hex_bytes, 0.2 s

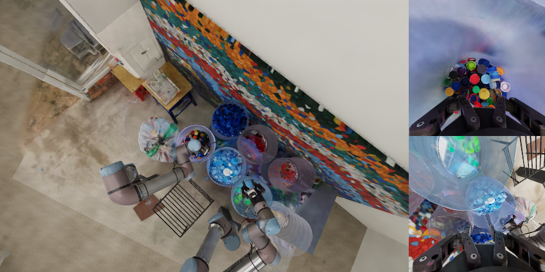R 268 1171 -183, -20 77 61, -98 -13 -16, 52. L -61 1440 46, 0 100 0, -52 1 -85, 62. Camera 1569, 0 100 9, 100 0 0

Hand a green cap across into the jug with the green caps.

7F28118107F77FB7FC6A58008048198018007DA4DE
